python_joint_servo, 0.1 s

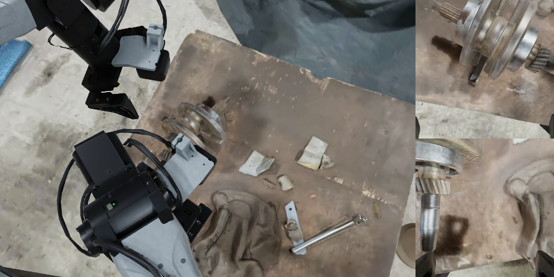R joints 59 109 94 -63 20 66, 261 11 129, 39 -1 -92, -16 -99 -6, 79. L joints -13 114 109 -72 22 60, 402 150 167, 11 -42 -90, -97 -25 0, 98. Camera 149 -101 704, 37 18 -91, 43 -90 0
right.servo_j([1.022, 1.908, 1.642, -1.091, 0.346, 1.159])
right.gripper.move(0.079)
left.servo_j([-0.229, 1.998, 1.904, -1.263, 0.392, 1.044])
left.gripper.move(0.098)

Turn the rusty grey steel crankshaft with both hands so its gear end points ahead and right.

right.servo_j([1.057, 2.003, 1.756, -1.094, 0.370, 1.242])
right.gripper.move(0.078)
left.servo_j([-0.257, 2.109, 2.043, -1.320, 0.451, 1.221])
